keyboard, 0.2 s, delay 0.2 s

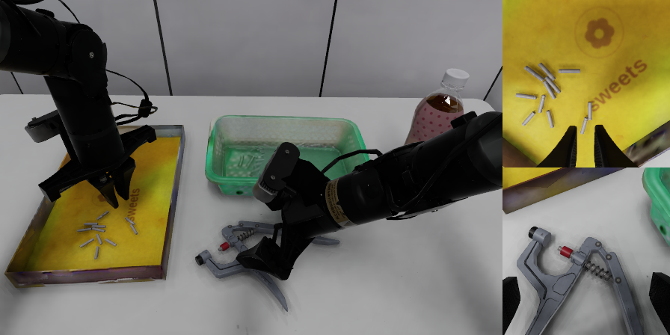R 18 391 291, -65 72 26, 38 1 93, 99. L -197 377 341, 0 100 -2, 62 2 78, 12. Camera 445, 1 68 73, 100 -1 0

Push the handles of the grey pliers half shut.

R> f9 L> f9 w1 x1
